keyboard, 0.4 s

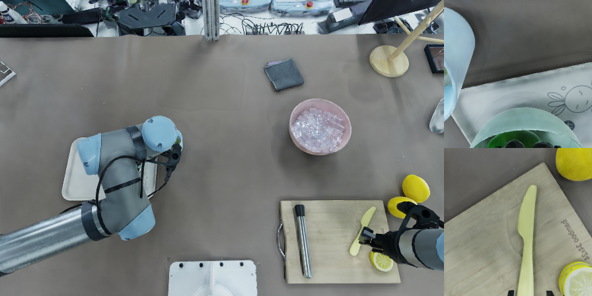R 415 734 -25, 0 100 1, 85 0 -52, 34. L -281 754 238, -49 87 10, -21 0 -98, 56. Camera 823, 0 94 34, 100 0 0

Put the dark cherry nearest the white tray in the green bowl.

R> x1 L> f4 x40
